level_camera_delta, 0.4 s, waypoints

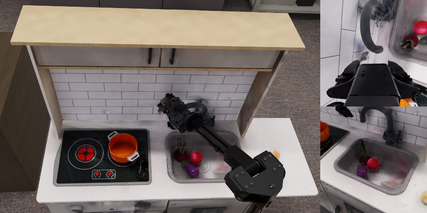R 83 729 551, 5 86 51, 21 49 -85, 54. Camera 858, 6 78 62, 100 -8 0

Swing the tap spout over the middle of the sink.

R530525495498500498501
